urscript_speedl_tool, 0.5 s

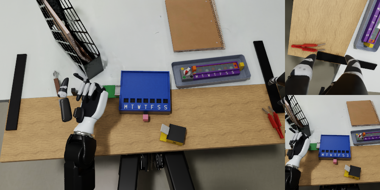R 415 758 367, -5 99 15, -37 -15 92, 54, tips 11 31 210, 16 100 204, -3 54 137, -25 64 135, -47 75 135. L -201 662 368, -57 -42 70, 70 19 69, 17, tips 8 57 193, 17 128 184, 25 88 133, 47 95 126, 69 106 120. Camera 891, 0 91 42, 100 0 0

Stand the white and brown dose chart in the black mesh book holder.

speedl(in_tool([0.000, 0.000, 0.000, 0.00, 0.00, 0.00]), a=5) # right
rq_move(99) # right
set_thumb([0.000, 0.000, 0.000]) # right
set_index([0.000, 0.000, 0.000]) # right
set_middle([0.000, 0.000, 0.000]) # right
set_ring([0.000, 0.000, 0.000]) # right
set_little([0.000, 0.000, 0.000]) # right
speedl(in_tool([0.005, -0.012, -0.004, 0.01, 0.06, 0.01]), a=5) # left
rq_move(190) # left
set_thumb([0.000, 0.000, 0.000]) # left
set_index([0.000, 0.000, 0.000]) # left
set_middle([0.000, 0.000, 0.000]) # left
set_ring([0.000, 0.000, 0.000]) # left
set_little([0.000, 0.000, 0.000]) # left
